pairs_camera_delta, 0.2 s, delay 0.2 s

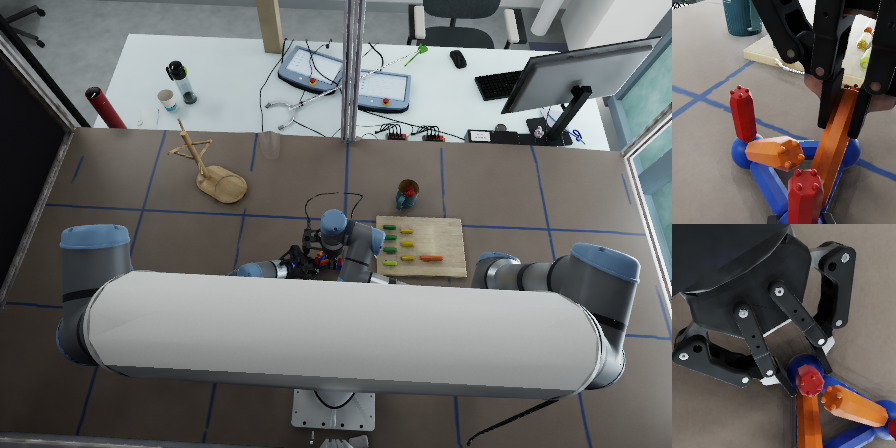R -11 126 1503, -1 43 90, 6 -90 43, 17. L -70 151 1559, 68 -4 73, 46 80 -38, 34. Camera 1489, 1 -44 -90

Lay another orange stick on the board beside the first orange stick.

R: position x=+75 y=-37 z=-12 rotation rx=+0.6 ry=-9.1 rz=+4.0 grip=-17 | L: position x=-2 y=+2 z=+2 rotation rx=-0.3 ry=-0.3 rz=+0.2 grip=-34
